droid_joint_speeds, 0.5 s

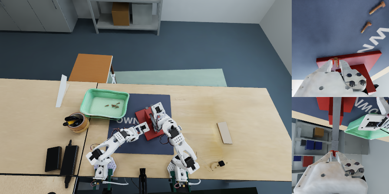R joints -37 -34 4 58 91, 203 -51 200, 73 43 -53, -52 85 -2, 0. L joints 44 -19 34 45 73, 164 34 52, 34 -34 -88, 88 43 17, 8. Camera -103 -3 871, 52 -1 -85, 2 -100 2

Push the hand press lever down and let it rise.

[0.00, 0.00, 0.00, 0.00, 0.00, 1.00, 0.10, 0.06, 0.06, -0.37, -0.55, 1.00]
